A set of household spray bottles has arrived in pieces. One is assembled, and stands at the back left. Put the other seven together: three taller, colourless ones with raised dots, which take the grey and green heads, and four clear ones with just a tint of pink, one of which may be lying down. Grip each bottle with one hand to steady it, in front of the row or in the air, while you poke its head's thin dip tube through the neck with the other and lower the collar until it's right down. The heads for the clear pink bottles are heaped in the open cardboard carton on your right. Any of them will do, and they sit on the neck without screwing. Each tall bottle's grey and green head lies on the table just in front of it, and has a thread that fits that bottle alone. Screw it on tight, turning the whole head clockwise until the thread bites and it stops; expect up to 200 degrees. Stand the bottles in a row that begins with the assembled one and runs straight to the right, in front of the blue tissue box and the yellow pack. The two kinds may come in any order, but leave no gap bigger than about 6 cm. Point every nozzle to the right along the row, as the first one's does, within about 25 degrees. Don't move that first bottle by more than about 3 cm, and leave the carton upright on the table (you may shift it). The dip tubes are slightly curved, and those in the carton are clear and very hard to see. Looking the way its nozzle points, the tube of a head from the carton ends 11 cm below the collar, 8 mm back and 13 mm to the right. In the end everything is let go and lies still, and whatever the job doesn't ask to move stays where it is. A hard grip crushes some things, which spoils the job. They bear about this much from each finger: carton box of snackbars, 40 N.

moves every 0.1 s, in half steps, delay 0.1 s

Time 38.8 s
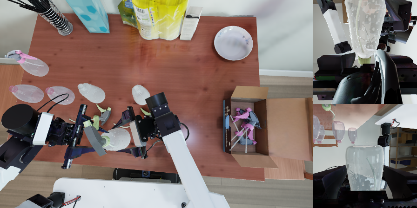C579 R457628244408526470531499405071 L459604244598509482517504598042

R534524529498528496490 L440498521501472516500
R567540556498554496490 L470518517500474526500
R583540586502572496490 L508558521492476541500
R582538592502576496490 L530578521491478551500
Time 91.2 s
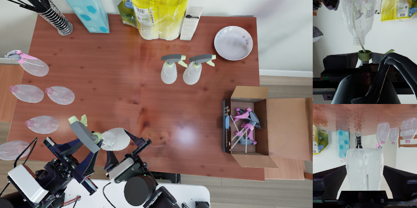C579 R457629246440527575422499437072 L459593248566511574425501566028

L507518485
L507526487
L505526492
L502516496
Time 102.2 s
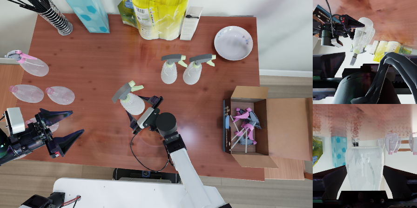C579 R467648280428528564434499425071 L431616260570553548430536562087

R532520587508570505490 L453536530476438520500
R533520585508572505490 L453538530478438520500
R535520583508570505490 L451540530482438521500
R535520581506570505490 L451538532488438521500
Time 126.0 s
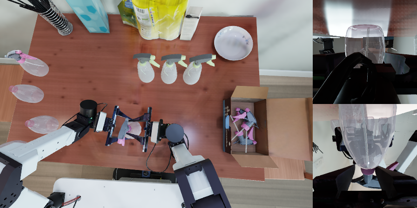C579 R461648255401496511489496401043 L464665253595524480521499598077

R533490495503506488500 L498514504497496506490
R565486496500518478500 L498514504497496506490
R586490500490530473500 L495486506497492506490
R588504500480536474500 L495460508497490506490
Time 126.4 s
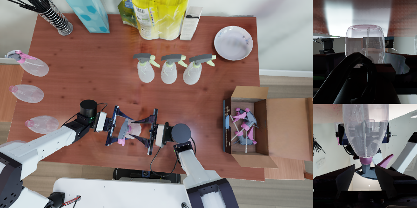C579 R468644253401504517483497401043 L464665253595524481520499598077

R592510504468542479500 L493452530498476504490
R594512508461546483500 L494448548502466496490
R596512508455548486500 L492448570509452491490
R596512506453548488500 L491450582511444489490
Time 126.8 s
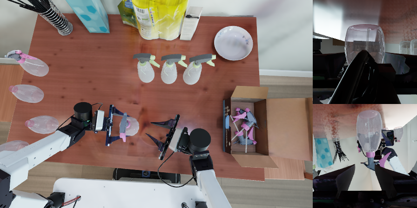C579 R485644254411522539457483412043 L462664258595532498500505600077

R596512504453550490500 L490452587513438487490
R598512505453550490500 L490452589513438487490
R600510505453552488500 L492450586515438489490
R600510503453552488500 L490450585515438489490
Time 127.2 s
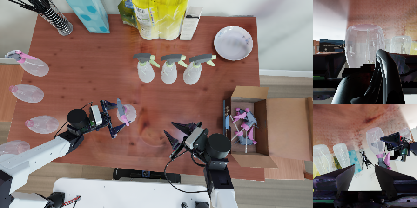C579 R504645255428541556431466437043 L458663273586533538458503591077

R600510501453552490500 L491452583513438489490
R602508501453552490500 L490452585513438489490
R602506499455550490500 L490452585515438491490
R602508499455550488500 L490452585515438491490
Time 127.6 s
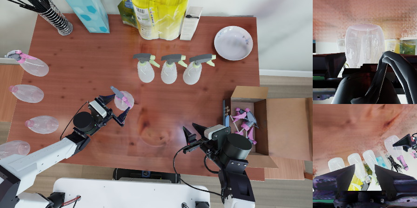C579 R522646257452563561413458474043 L455662288561533572424499565077

R605510497455550488500 L488454585513438491490
R607508497455552486500 L487458583511438491490
R607506495455552486500 L491462582511446491490
R607504495455552486500 L493468580511454491490
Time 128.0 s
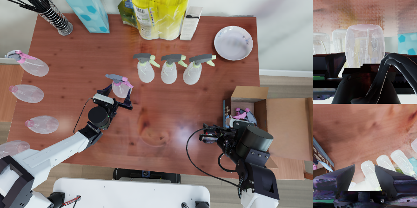C579 R542647257476582552408464514043 L451660303526530592404495528077

R609504494453550486500 L499476580509472491490
R609504494453550484500 L505482579509486491490
R611504492451550484500 L510490571509498491490
R613506490451550482500 L510492563509504491490
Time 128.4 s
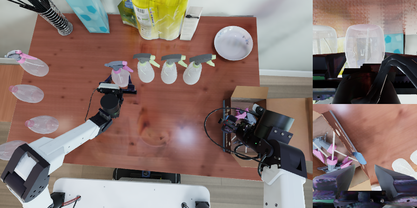C579 R562649258496595530415481549043 L449662316506529596400494508077

R614502488451550482500 L512492543509506491490
R612502486451548482500 L516488527509508491490
R570502484467532487500 L517496516509508491490
R528500482484514495500 L515504509507510493490
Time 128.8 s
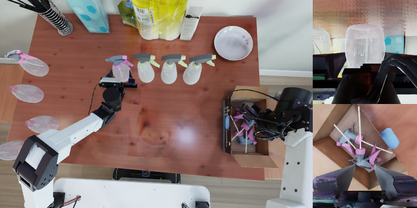C579 R582650259511599501432507573043 L449665323505527596400496506077

R503494492496504498500 L513502507505510494490
R502496498 L514500505500510496490
R502496498 L512500503500510498490
R504496498 L512500503500510498490
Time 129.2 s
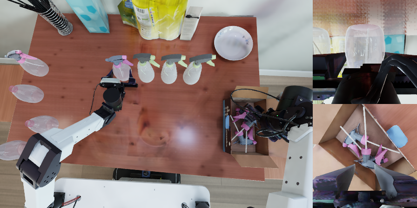C579 R583650258512599497434511575043 L449665323505524597400498506077

R504496500 L512500503500510498490
R502498500 L512500503500510498490
L512500501500508498490
L510500499
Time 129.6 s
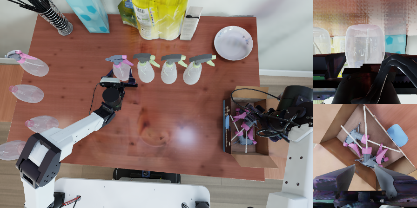C579 R584650258513599497435511575043 L450665324507524597400499508077

L508500499
L508500499
L506500499
hold
